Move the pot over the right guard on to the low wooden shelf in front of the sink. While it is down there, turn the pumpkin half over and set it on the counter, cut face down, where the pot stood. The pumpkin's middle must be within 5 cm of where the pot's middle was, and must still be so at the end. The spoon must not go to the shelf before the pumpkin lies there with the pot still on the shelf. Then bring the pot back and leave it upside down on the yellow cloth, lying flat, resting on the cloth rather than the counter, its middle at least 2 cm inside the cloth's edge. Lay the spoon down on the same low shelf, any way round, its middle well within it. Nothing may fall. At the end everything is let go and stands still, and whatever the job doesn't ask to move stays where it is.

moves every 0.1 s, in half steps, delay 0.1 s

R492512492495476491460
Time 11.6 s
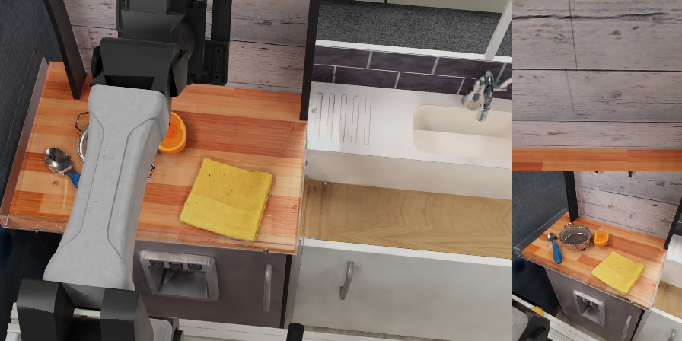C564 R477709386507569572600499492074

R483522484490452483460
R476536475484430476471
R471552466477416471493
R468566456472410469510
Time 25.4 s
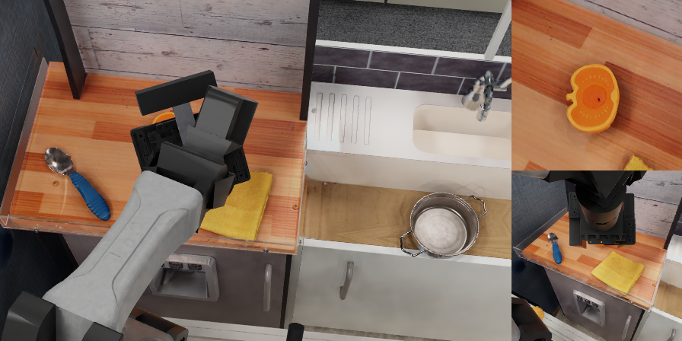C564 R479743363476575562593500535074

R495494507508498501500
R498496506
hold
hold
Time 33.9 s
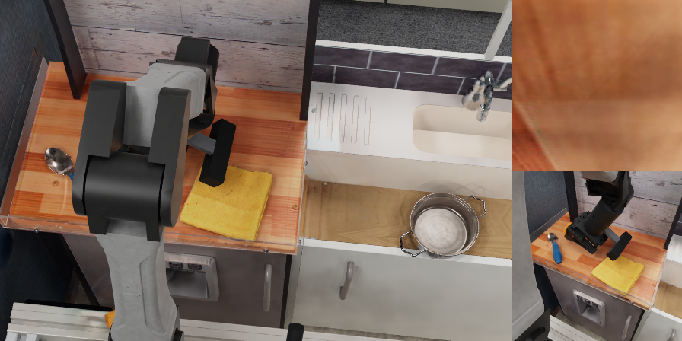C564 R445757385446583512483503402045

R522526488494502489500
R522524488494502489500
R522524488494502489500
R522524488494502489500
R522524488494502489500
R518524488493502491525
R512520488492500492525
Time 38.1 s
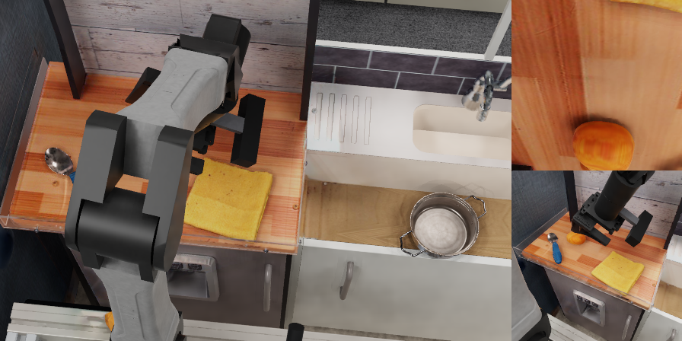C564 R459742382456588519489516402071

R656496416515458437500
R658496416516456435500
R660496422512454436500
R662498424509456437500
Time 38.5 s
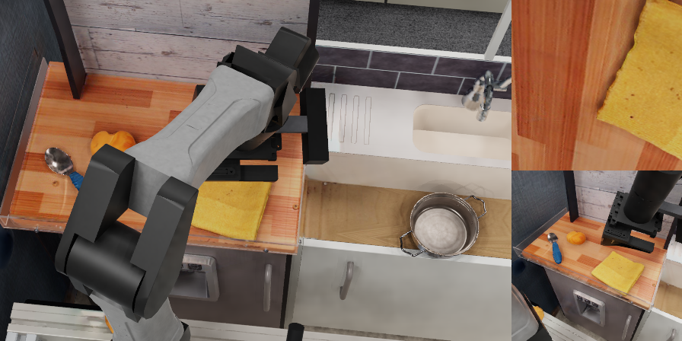C564 R482738373478593528508530405071

R664506428501458440487
R666510428497460440487
R671514437490462440500
R677518444485464442500
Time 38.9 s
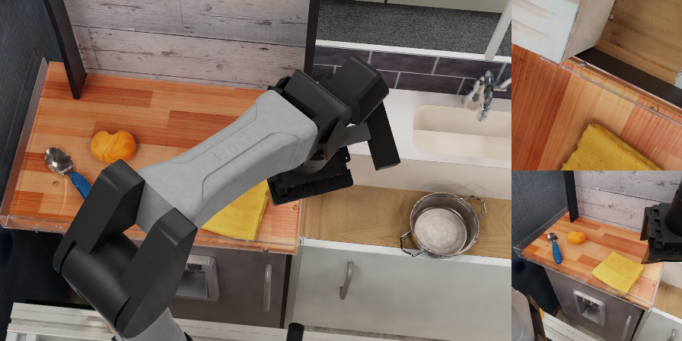C564 R506737362498595531530530410056

R679526449479466446500
R680536447474470448500
R662540450473474456500
R645536454475478461500
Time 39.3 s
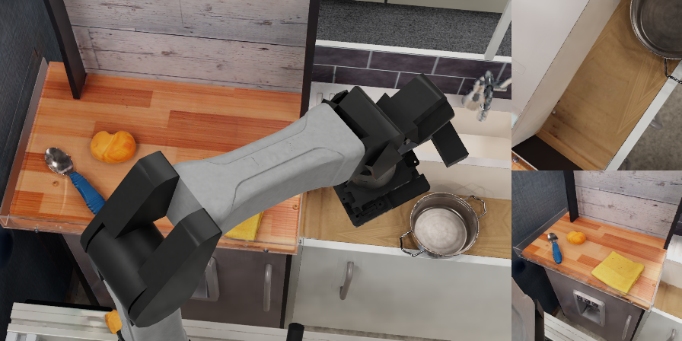C564 R530739355518594529548517414058

R612530464480486470500
R587526469483490478500
R555522477486494488500
R538520486488498493500
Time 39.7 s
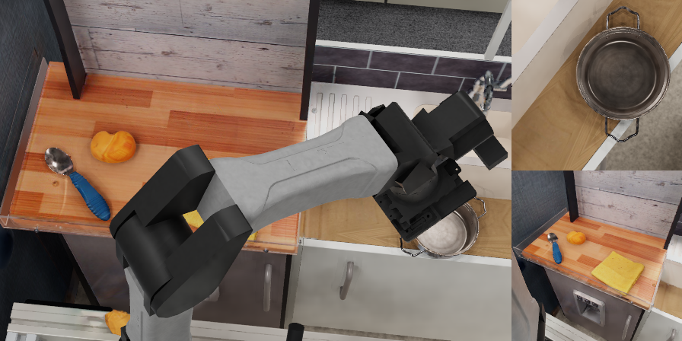C564 R544742351529592526555506417058

R526520489489500495500
R522520490488500497500
R520522489488502497500
R518522488490502498500
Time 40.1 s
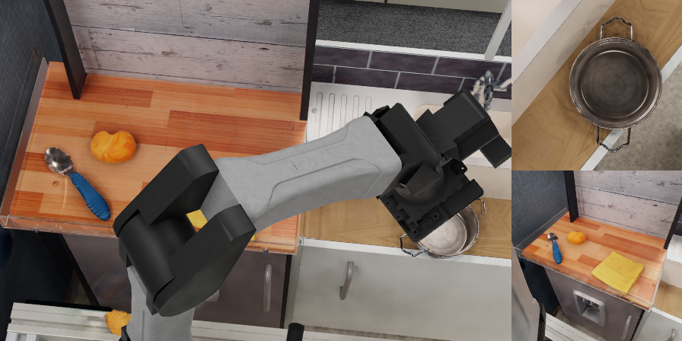C564 R546742351530592525556504418058

R514520488492502499500
R509510493
R506504496
R503502497
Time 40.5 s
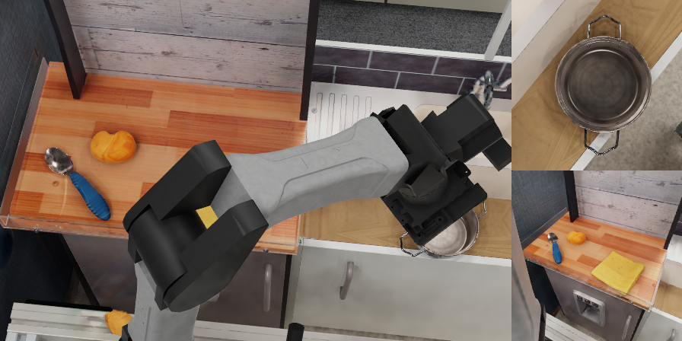C564 R548744349531593522556501417058

hold
hold
hold
hold
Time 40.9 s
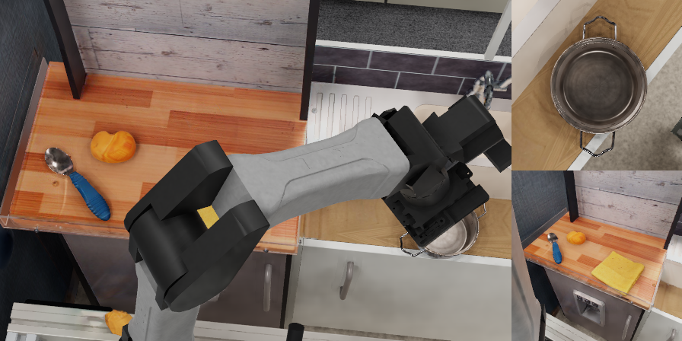C564 R549744349532592521556500417058

hold
R514510512511500483500
R532518522523500466500
R530532521527500457500
R525524517530502454500
R530506521532502448500
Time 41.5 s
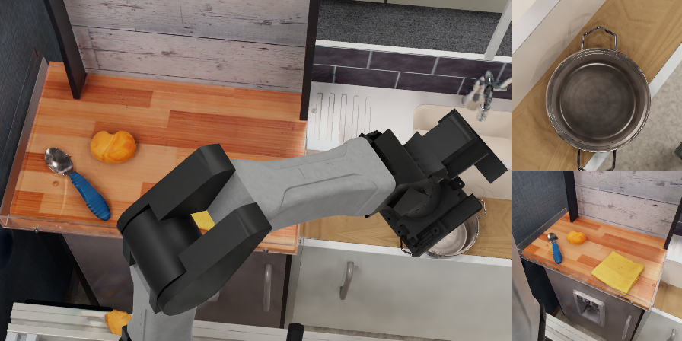C564 R550752350540588526556499417058

R536498524535502447500
R536496524534502449500
R532496522533502451500
R528494520533502453500
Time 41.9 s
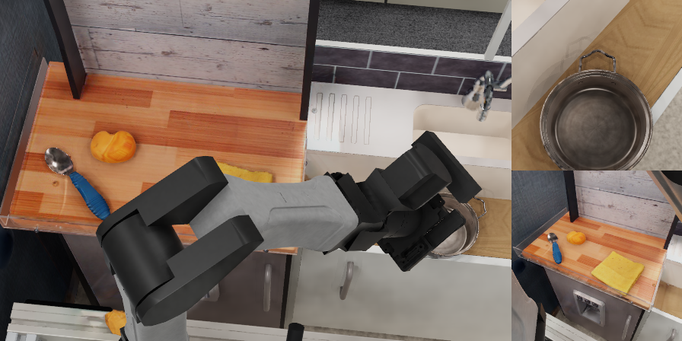C564 R551760350556575535555498417058

R525492519532502455500
R525492519530502458500
R521498517530502460500
R515510515527502466500
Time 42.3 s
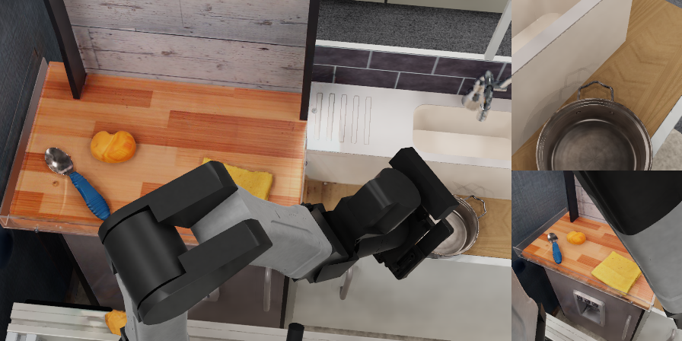C564 R554762352569559543555497416058

R511514511526502470500
R512512512525502471500
R515508515526502470500
R515514515522502472500
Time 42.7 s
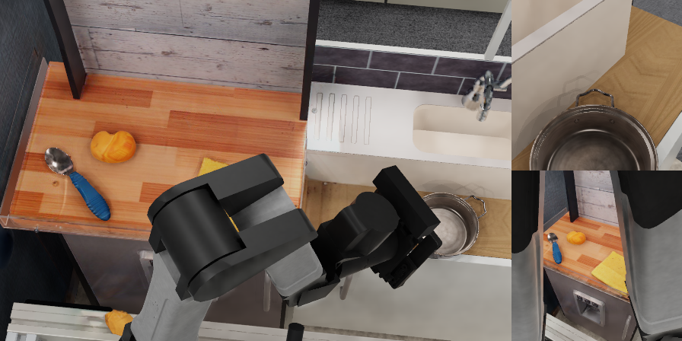C564 R555769352575547546554497416058

R514522514520502478500
R511522511514502486500
R507522509509502493500
R507502509509502495500
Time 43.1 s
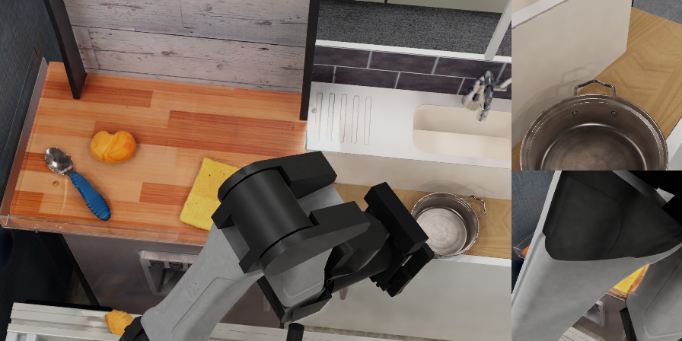C564 R556778353578540548554497416058

R509490510509502495500
R505486509508500497500
R501490507507500499500
R498496506
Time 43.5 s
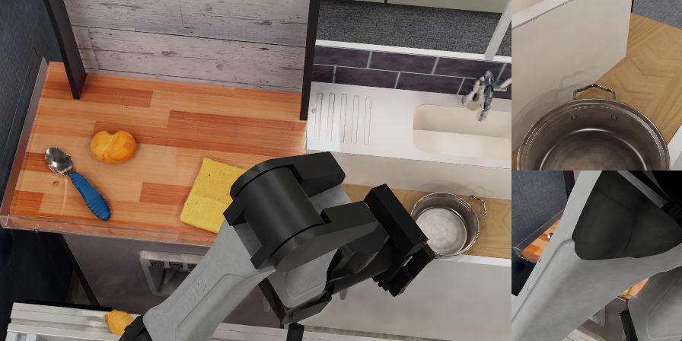C564 R557778354579537549553497415058

R497498503
R497498503
R495500502
R495502502
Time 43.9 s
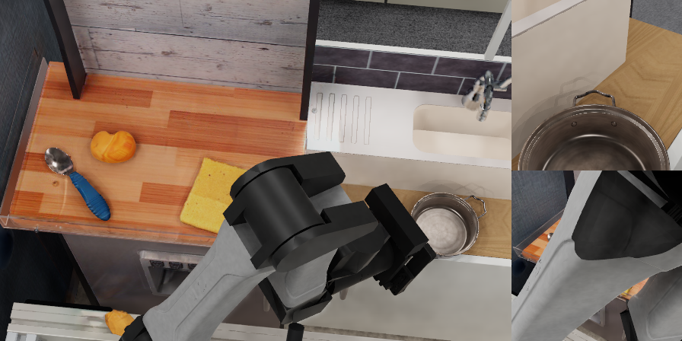C564 R558777354580536549553499415058

R496502500
R496502500
R496502500
R496502500
R496502500
R496502500
R497502501500500500495
R497502501500500500495
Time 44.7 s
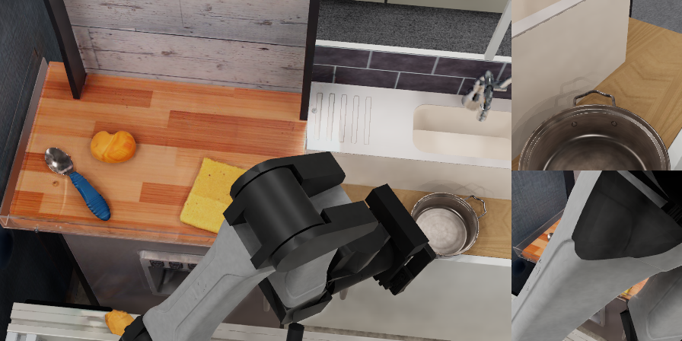C564 R558777354580536549553499415056

R498502499500500500490
R496504500499500502490
R497504501499500502490
R497504501499500502490
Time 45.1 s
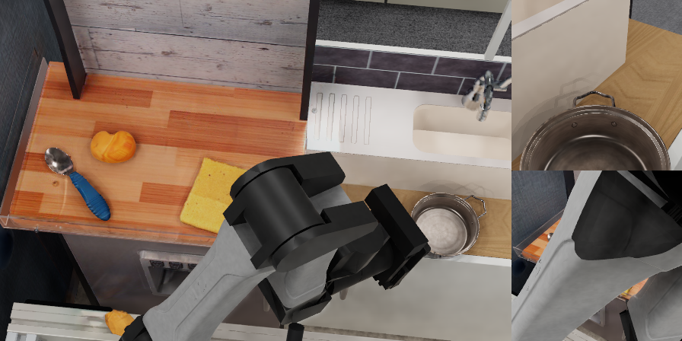C564 R557777354580535549553499415038

R498502499499500502490
R498504499499500502490
R498504499499500502495
R498504499497500501495
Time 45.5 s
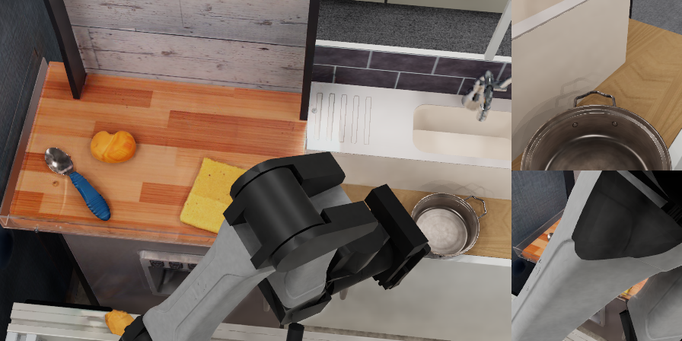C564 R557777354580535549553499415034

R499504497497500501495
R499502497499500502505
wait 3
R488488488494498504500
R475474477488494508500
R467444471482492508500
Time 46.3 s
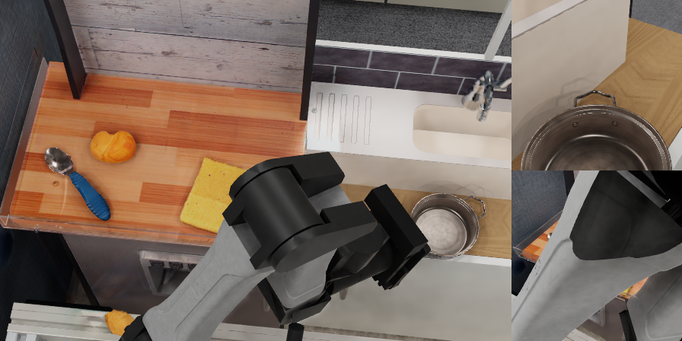C564 R556777354579537549553499415034

R470418468480492502500
R475406481477488497500
R472414490473486497500
R461434495464484502500
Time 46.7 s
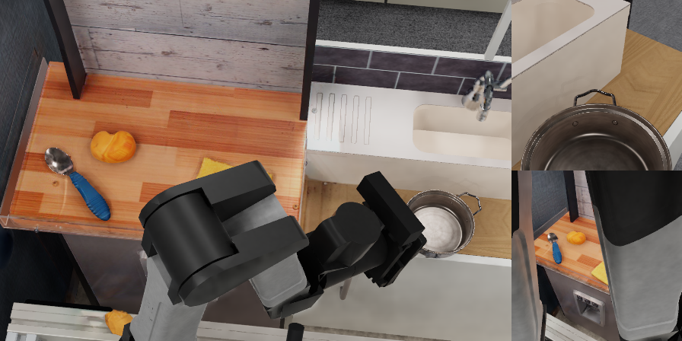C564 R552763350578540548555493417034

R458444498459482505500
R457438504454480500500
R461426499450480494500
R455422499442476489500
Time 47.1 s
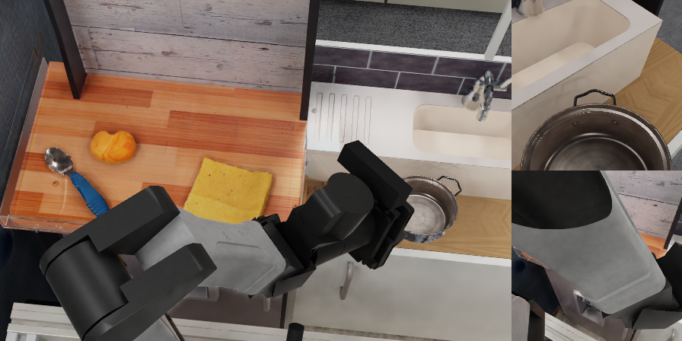C564 R545753352571549550565482426034

R448422496434472486500
R440424494428466481500
R435422490420462478500
R435422490416458472500
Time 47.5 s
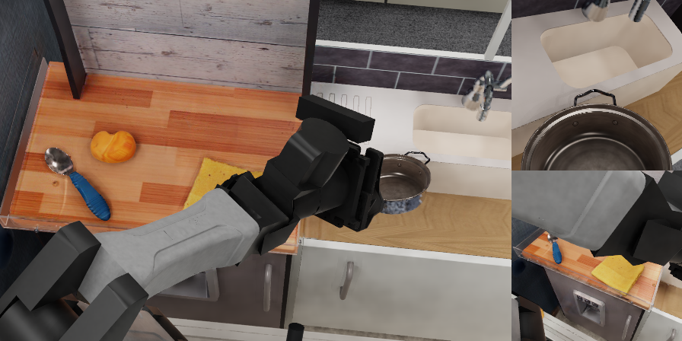C564 R535742356564559549576461448034

R438420494414454466500
R443426491417452461500
R448430489420450458500
R455442483423450455500
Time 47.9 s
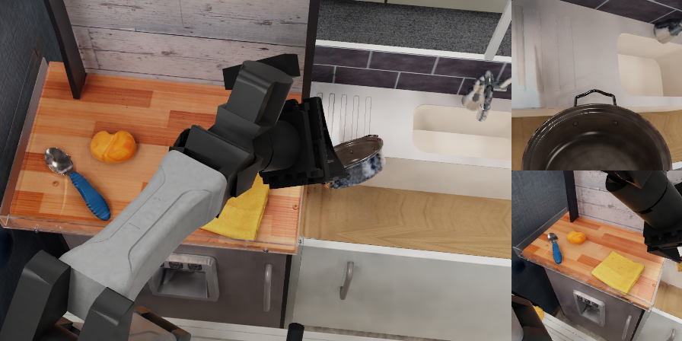C564 R522734359558569543579439491034

R460446486425448451500
R464452487428448450500
R464452492429446451500
R465452496432446450500
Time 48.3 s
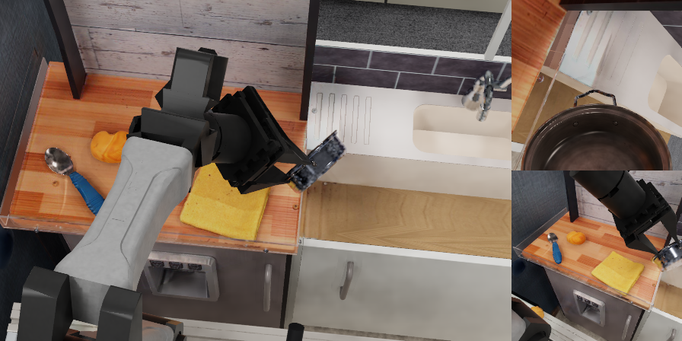C564 R512731359558573535562432539034

R465454501433444448500
R465458505434444446500
R465460507434444444500
R464464509437442443500
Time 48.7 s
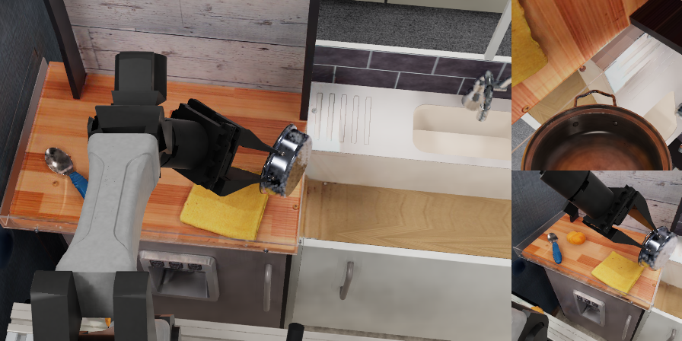C564 R504728359562572531530442576034

R464468509438442440500
R465474507441440439500
R464484504440440436500
R461490505444442438500
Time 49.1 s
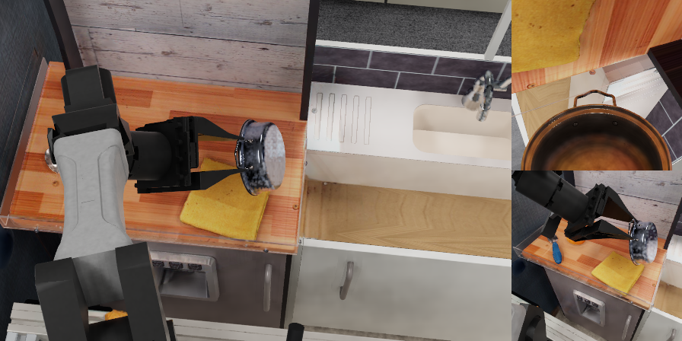C564 R496726361568566532490465593034

R459490509449442440500
R472504510465456453500
R484520508480472466500
R494522510492486477500
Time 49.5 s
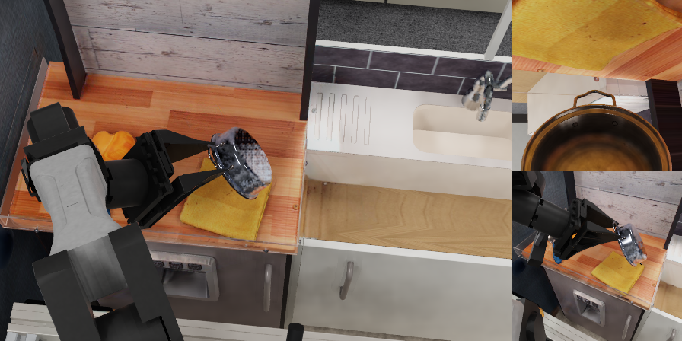C564 R490729361573559536459495591034

R496516516502492486500
R495506517508494492500
R498504516509496493500
R496500514509496495500
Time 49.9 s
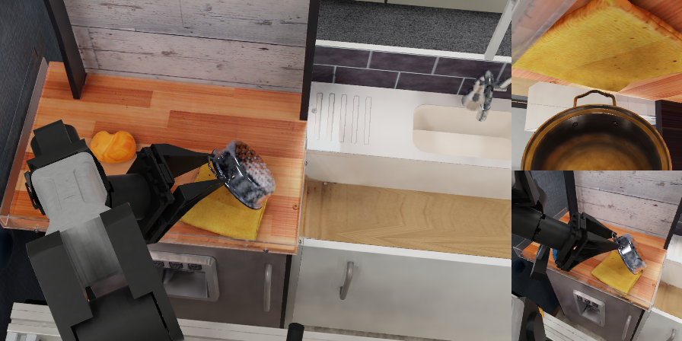C564 R490734360575556534456504590034

R496498514509496495500
R495498511509498499500
R496498509506498500500
R484512502502498510500
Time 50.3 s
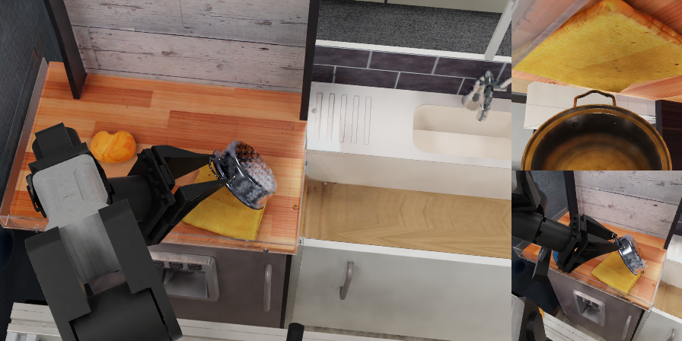C564 R490735361576555535456504590034

R474526496499500517500
R462538493494498526500
R457550489488500534500
R458554491486500540500
